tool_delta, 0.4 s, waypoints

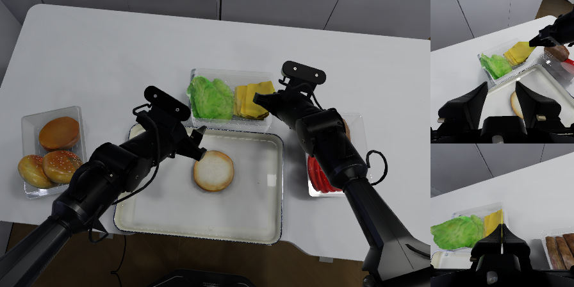R 143 655 334, -15 75 65, 95 29 -12, 1. L -49 618 256, 40 69 60, 83 0 -55, 57. Camera 759, 1 95 33, 100 -1 0

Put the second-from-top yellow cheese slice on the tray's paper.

R539479446499500500499 L500500500500500500501
